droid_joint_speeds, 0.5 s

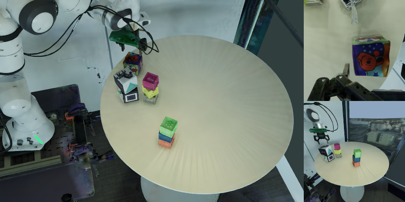R joints 11 13 17 -126 -7 137 -21, 489 263 131, 0 0 -100, -82 57 0, 88. Camera 324 -791 1216, 14 56 -81, 97 -24 0

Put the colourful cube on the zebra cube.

[0.00, 0.08, 0.00, 0.01, -0.05, 0.05, -0.06, 0.00]
